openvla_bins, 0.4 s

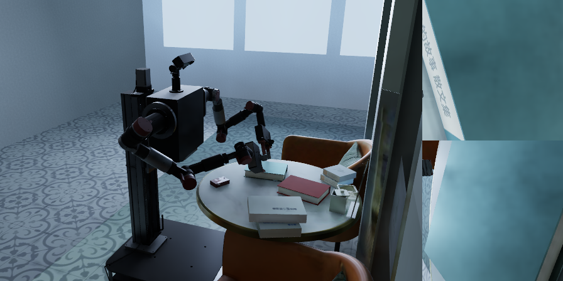R 268 124 2056, 46 33 82, 10 90 -42, 70. L 311 79 2187, 10 91 -41, -46 -32 -83, 70. Base. Head 0 52. Camera 909, 0 -94 -34

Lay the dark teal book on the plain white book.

128 150 137 128 128 129 255 128 148 133 128 128 128 255 128 128 128 128 128
